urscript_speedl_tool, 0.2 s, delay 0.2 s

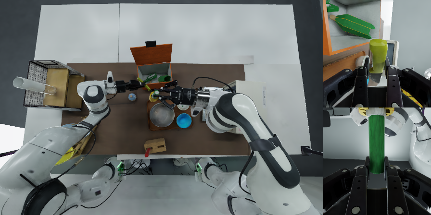R -23 451 109, -99 7 14, -15 -2 -99, 24. L -122 649 210, 92 33 19, 32 -94 6, 30. Camera 874, 0 100 9, 100 0 0

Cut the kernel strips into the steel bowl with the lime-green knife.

speedl(in_tool([0.240, 0.079, -0.085, 0.00, 0.00, 0.00]), a=5) # right
rq_move(255) # right
speedl(in_tool([0.000, 0.000, 0.000, -0.01, -0.01, 0.00]), a=5) # left
rq_move(254) # left
